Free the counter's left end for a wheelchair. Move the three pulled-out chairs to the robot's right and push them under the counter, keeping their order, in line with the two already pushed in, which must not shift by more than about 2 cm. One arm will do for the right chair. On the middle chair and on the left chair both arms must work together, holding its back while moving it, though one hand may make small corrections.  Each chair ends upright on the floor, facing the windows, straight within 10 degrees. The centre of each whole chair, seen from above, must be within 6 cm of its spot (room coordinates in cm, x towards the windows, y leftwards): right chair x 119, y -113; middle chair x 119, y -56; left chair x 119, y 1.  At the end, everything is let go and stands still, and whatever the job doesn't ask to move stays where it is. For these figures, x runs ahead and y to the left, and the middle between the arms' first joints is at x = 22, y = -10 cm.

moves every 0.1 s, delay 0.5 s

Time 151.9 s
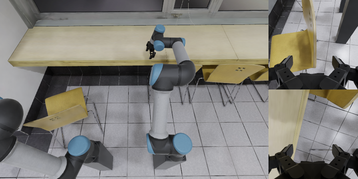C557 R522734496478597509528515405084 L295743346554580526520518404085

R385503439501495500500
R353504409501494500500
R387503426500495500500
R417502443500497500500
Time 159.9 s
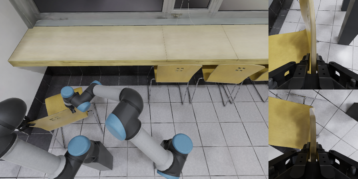C557 R373761377474596504551517416011 L307761351553581526520517404012

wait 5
R501498501 L500498501
R502496501 L501496501
R503495502 L502495502
R504493503 L503494503
R505492504 L504493505
R506492504499501500490 L504492506
R506493505 L505493507500501500490
R507493505 L505494507
R508494506 L506496508
R508494506500501500490 L507497509
R509495507 L507498509
R509495507 L507498510
R509495507500502500490 L507498510501501500490
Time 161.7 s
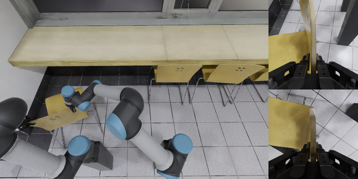C557 R374760378474596504551517415011 L308759352553581525520517403012

R509495508 L507498510
R509495508 L507499510
R509495508 L507499511
R510495508 L507499511
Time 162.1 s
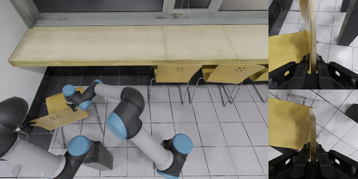C557 R376760379474597503550517415011 L310759354554581525519517403012

R510495508 L507499511
R510495508 L507499511500501500490
R509495508500502501490 L507499511
R509495508 L507499510
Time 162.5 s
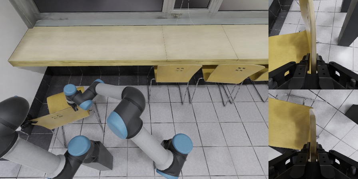C557 R378760380474597504550516415011 L312759356554581525519517403012

R509495508 L507499510
R509495508 L507499510501501501490
R509495508 L507499510
R509495508 L507499510
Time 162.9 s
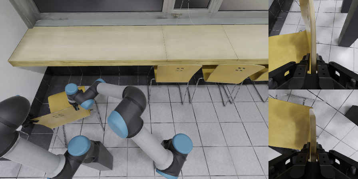C557 R380760382474597504549516415011 L314759358554581524518517403012

R509495508 L507498511
R509495508 L507498511501501500490
R510495508500501500490 L507498511
R510495507 L507499511
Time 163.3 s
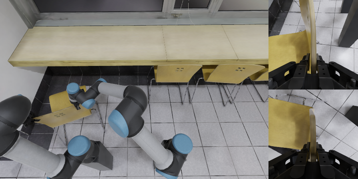C557 R382760383474596504548517414011 L315759359554581524517517403012

R510495507 L507499511
R509495508500502500490 L507499511
R509495508 L507499511500501500490
R509495508 L507499511
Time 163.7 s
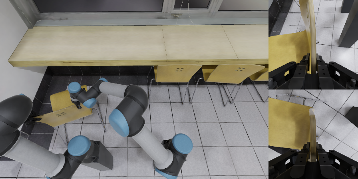C557 R383760385474596504548517414011 L317759361554581524517517403012

R509495508 L507499510
R509495508 L507499510
R509495508 L507499510
R510495508501501501490 L507499510501501500490
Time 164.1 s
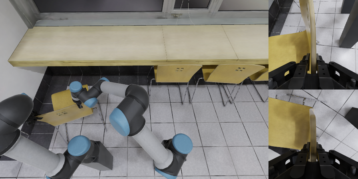C557 R385760386474597504548516414011 L319759363555581523516517403012

R510495508 L507499511
R510495508 L507499511
R509495508500502501490 L507499511
R508495507 L505499509
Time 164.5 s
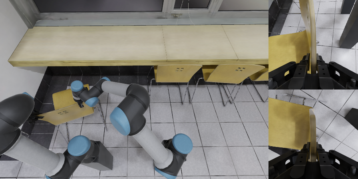C557 R387760388474597504547516413011 L321759365555581523516517403012

R507495506 L504499508
R507495506 L504498508
R506495505 L504498508501501501490
R506496505 L504498508
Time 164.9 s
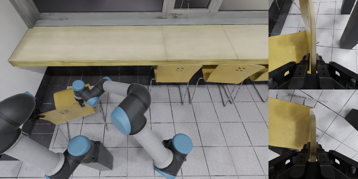C557 R389760389474596505547517413011 L323759367555580522515517403012

R506496505 L504499507
R506496505 L503499507
R505496505 L503499506
R505495505 L503499506
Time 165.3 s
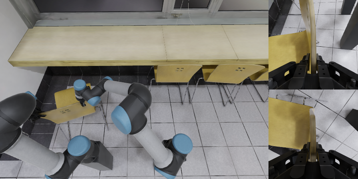C557 R391760390474596505546517413011 L324759368555580522515517403012

R505495504 L503499506
R505495504 L503499506
R505496504 L503499506
R505496504 L502499506
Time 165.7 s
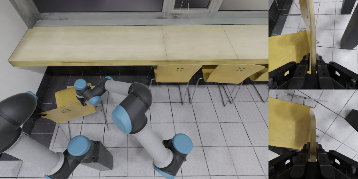C557 R392760391474596505546517413011 L325759369555581522514517402012

R504495504 L502499505
R504495503500501500490 L502499505
R504495503 L502499505
R504495503 L502499505
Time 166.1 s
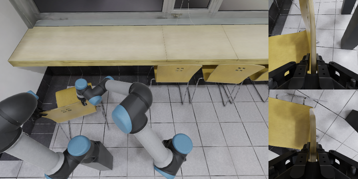C557 R393760392474596505546517413011 L326759370555581522514517402012

R504496504 L502499506
R504496504 L502499506
R504496503 L502499505
R504496503 L501499505
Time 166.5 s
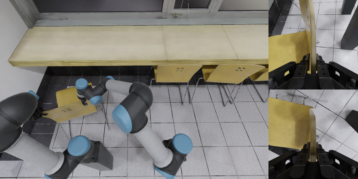C557 R393760392474596505545517412011 L326759371555581522514517402012

R503496502 L501499504
R503496502 L501499503
R502496501 L500499503
R502496501 L500499503
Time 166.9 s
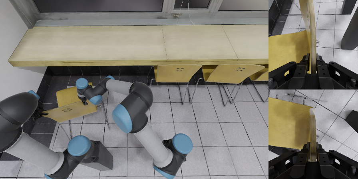C557 R394760393474596505545517412011 L327759371555581522514517402012

R502496501 L500499503
R501496501 L500499503
R501496501 L499499502
R501496501 L499499502
R500496501 L499499502
R500496501 L499499502
R500496501 L499499502
R500496501 L498499502
R500496501 L498498502
R500496501 L498498502
R500496501 L498498502
R501496502 L499498503500501500490
R502496502 L500499504
R504497504501501500490 L502499506
R505497504 L503499507
R506497506 L504500507
R507497506 L505500508
R507497507500501500490 L506500508
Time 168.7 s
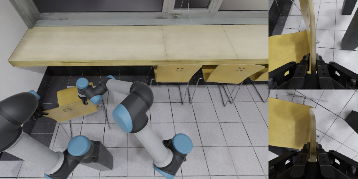C557 R395759393474596505545517412011 L327759372555580522513517402012

R508498507 L506500508500501501490
R508498508 L507500508
R508498508500501500490 L507500508
R509498508 L507500508
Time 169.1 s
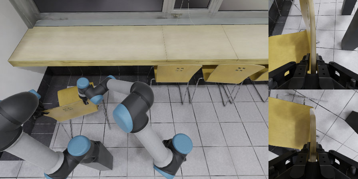C557 R396759394474596505544517412010 L328759373555580521513517402012

R509498508 L507501508
R509498507500501500490 L507501508500501500490
R509499507 L507501508
R508499508 L507501508
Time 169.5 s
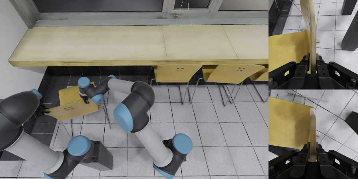C557 R397759395474596505544517412010 L330759375555581521512517402012

R508499508500502500490 L507501508
R508499508 L507501508
R509499508 L507501508
R509499508 L508500508501501500490
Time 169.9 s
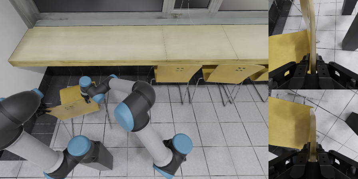C557 R399759397474596505543517411010 L332758377555581521512517402012

R509499508 L508500508
R509499508 L508500508
R509499508 L508500508
R508499508501501500490 L508500508
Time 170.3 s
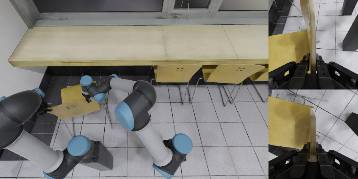C557 R401759398474596506543517411010 L333759379555581520511517402012

R508499508 L508500508
R508499508 L507500508500501500490
R508499508 L508500508
R508499508 L508500509
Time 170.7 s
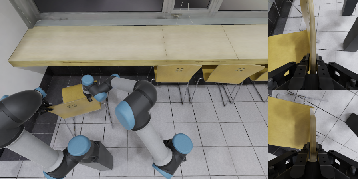C557 R403759400474596506542516411010 L335759381555581520510518402012

R509499508500501500490 L508500509
R509499508 L508501508
R509499508 L508501508
R508499508 L508501508
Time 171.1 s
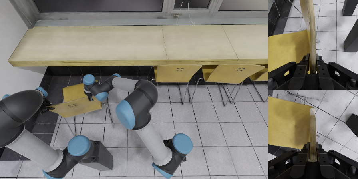C557 R405759401474596506542517411010 L337759382556581520510518402012

R508499508500501500490 L508500508500501500490
R508499507 L508500508
R508499507 L508500508
R508499507 L508500508
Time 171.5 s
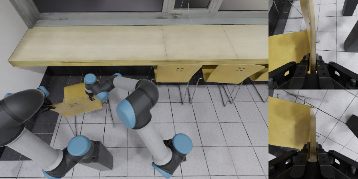C557 R407759402474596506541517410010 L338759384556581520509517402012

R508499508500501500490 L508500508
R508499508 L508501508
R508499508 L508501508500501500490
R509499507500501500490 L508501508
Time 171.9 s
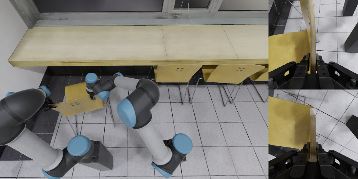C557 R408759404474596506541517410010 L340759386556581519509517402012

R508499507 L507500508
R507499506 L506500506
R506499506 L506501506
R506499506501501500490 L505501506
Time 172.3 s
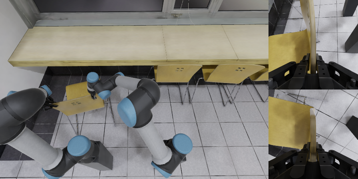C557 R410759405474596506540517410010 L342759388556581519508517402012

R506499505 L505501505
R506499505 L505501505500501500490
R506499505 L505501505
R505499505 L505501505
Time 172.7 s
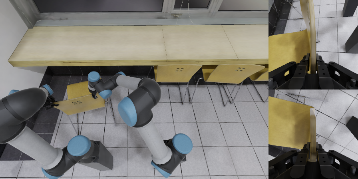C557 R412759407474596506540516410010 L343759390556581518508517402012

R505499505 L504501504
R504499505 L504501504
R504499504 L504501503
R504499504 L504501503
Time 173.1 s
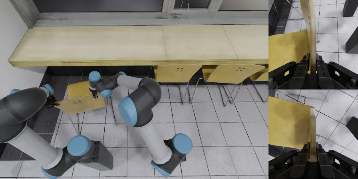C557 R413759407474596507539517410010 L344758391556581518507517402012

R504499504500501500490 L504501503
R504499504 L504501503
R503499504 L503501503
R503499504 L503501503
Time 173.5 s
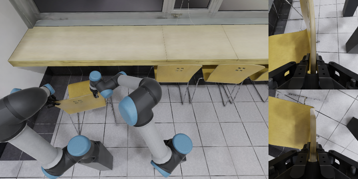C557 R414759408474596507539517410010 L345758392556581518507517402012

R504499504 L503501503
R504500504 L503501503
R504500504 L503501503
R504500504 L503501503
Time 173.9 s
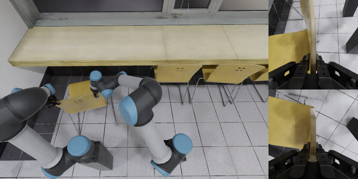C557 R415759409474596507539517409010 L346758393556581518507517402012

R503500503 L503501502
R503500503 L502501502
R502500502 L502501501
R502500502 L502501500
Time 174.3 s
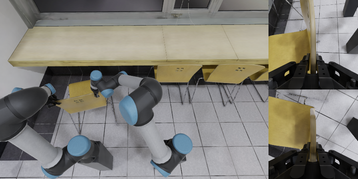C557 R415759409474596507539517409010 L346758393556581518507517402012

R502500501
hold
hold
hold
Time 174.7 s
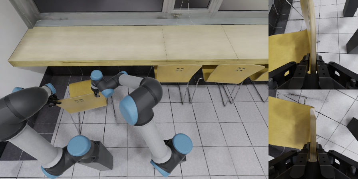C557 R416759410474596507539517409010 L347759394556581518507517402012

hold
R501499502 L501501501500501500490
R502499503 L502500503
R504499504 L503500504
R505500505500501500490 L504500505
R506500505 L505500507
R507500506 L506500508
R507500507 L506501508
R507500507 L506501508
R507500507 L506501508500501500490
R507500507500501500490 L506501508
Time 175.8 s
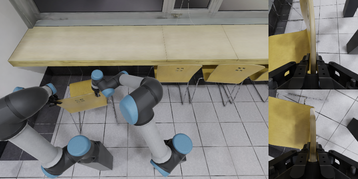C557 R417759411474596507538517409010 L348759395556581518506517402012

R508500507 L506501508
R508500507 L506501508
R508500507 L507501509
R508500507 L506502509500501500490
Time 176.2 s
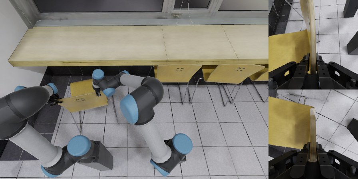C557 R419759412474596507538517409010 L350758397556581518506517402012

R508500507500501500490 L506502509
R507500507 L506502508
R507500507 L506502508
R507500507 L506502508
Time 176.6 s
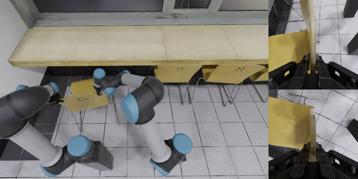C557 R421759414474596507537517409010 L352758398556581517505517402012

R508500507 L506502508
R508500507500501500490 L507502508500501499490
R508500507 L507502509
R508500507 L507502509
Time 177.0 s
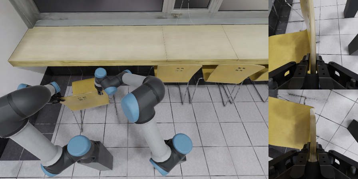C557 R422759415474596507537517408010 L353758400556581517504518402012

R507500507 L506502509
R507500507500501500490 L506502509
R507500507 L506501510500501500490
R507500507 L506501510
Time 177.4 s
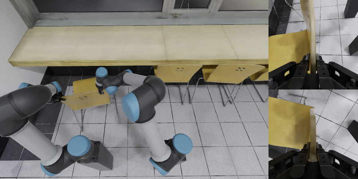C557 R424759417474596507536517408010 L355758402557581517504518402012

R507500507 L506501510
R507500507500501500490 L506501510
R507500507 L506501510
R507499507 L506501510500501500490
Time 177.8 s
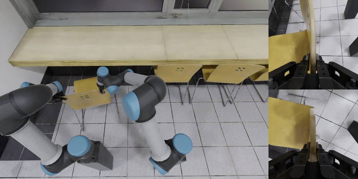C557 R426759418475596508536517408010 L357758404557580516504517402012

R507499507 L506501510
R507499507 L506501511
R507499507500501500490 L506501511
R507500507 L506501511500501500490
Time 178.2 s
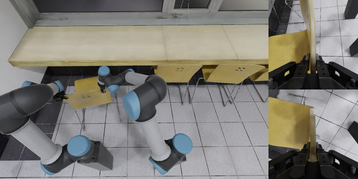C557 R428759420475596508535517408010 L359758406557581516503517402012

R507500507 L506502511
R507500506 L506502510
R507500506 L506501510
R507499506500501500490 L506501510500501500490
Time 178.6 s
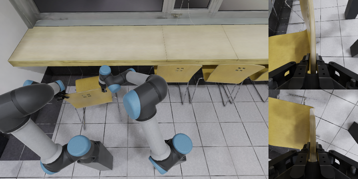C557 R430759421475596508535517408010 L360758407557581516503517402012

R507499507 L505501510
R507499507 L505501511
R505499505 L504501509
R505500505 L504501508
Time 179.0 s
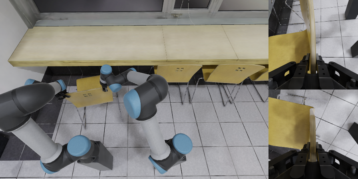C557 R432759423475596508534517407010 L362758409557581515502517402012

R504500505 L503501508500501500490
R504500504 L503501507
R504500504 L503501507
R504500504500501500490 L503501507
